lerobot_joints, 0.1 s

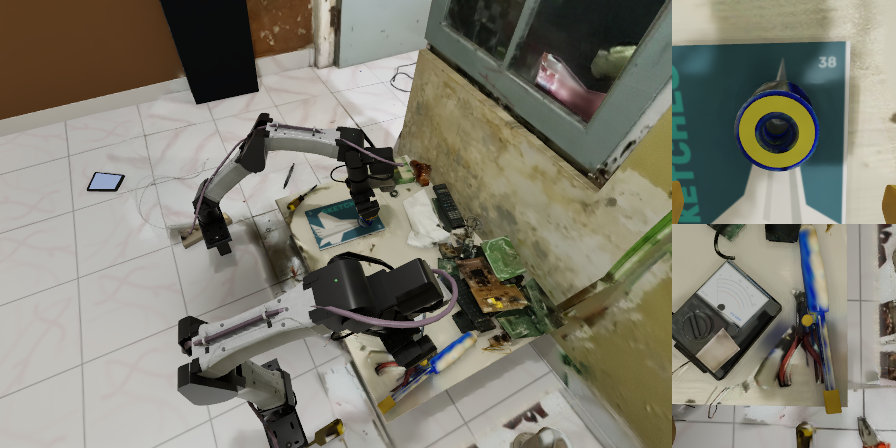R joints -12 76 98 -83 -6 -11, 276 -349 316, 50 1 -86, 2 -100 1, 94. L joints -29 135 128 -74 -4 -21, 440 79 106, 19 -2 -98, -14 -99 0, 83. Camera 55 -517 938, 26 54 -80, 90 -44 0
{"right_j1.pos": -11.7, "right_j2.pos": 76.0, "right_j3.pos": 98.0, "right_j4.pos": -82.7, "right_j5.pos": -5.9, "right_j6.pos": -11.4, "right_grip.pos": 100, "left_j1.pos": -29.2, "left_j2.pos": 134.6, "left_j3.pos": 128.3, "left_j4.pos": -73.9, "left_j5.pos": -3.7, "left_j6.pos": -20.8, "left_grip.pos": 89}

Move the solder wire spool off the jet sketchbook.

{"right_j1.pos": -11.7, "right_j2.pos": 76.0, "right_j3.pos": 98.0, "right_j4.pos": -82.7, "right_j5.pos": -5.9, "right_j6.pos": -11.4, "right_grip.pos": 100, "left_j1.pos": -28.5, "left_j2.pos": 136.5, "left_j3.pos": 127.0, "left_j4.pos": -70.8, "left_j5.pos": -3.5, "left_j6.pos": -20.4, "left_grip.pos": 88}
